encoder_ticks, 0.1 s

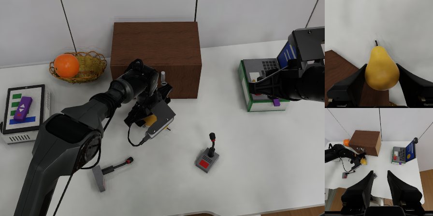R joints 17 56 -65 -6 60 16, 263 -238 346, 65 15 -74, 11 -99 -11, 35. L joints -35 141 -114 2 58 108, 413 -9 35, 13 -9 -99, -55 82 -15, 69. Camera -125 36 869, 56 -8 -83, -14 -99 0
2237,2680,1313,1985,2733,2225,35,1654,3647,756,2066,2710,3282,69

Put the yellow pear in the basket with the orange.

2298,2883,1185,1940,2715,2291,34,1616,3588,831,2069,2692,3214,58
